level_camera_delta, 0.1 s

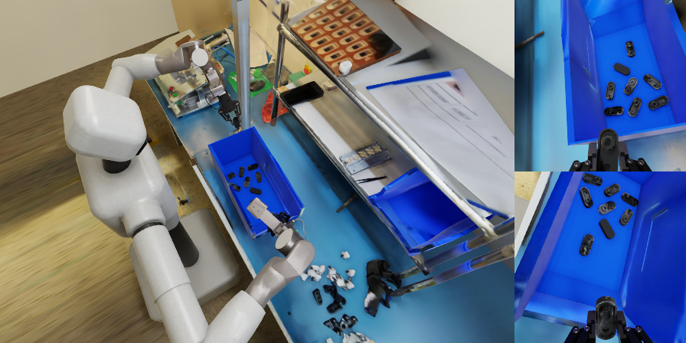R 66 948 368, -14 79 60, 69 -35 63, 21. L -82 874 750, 42 71 -56, -90 27 -34, 23. Camera 1115, 0 86 51, 100 0 0

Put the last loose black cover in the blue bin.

R496519532513502510479 L520504441506517498477
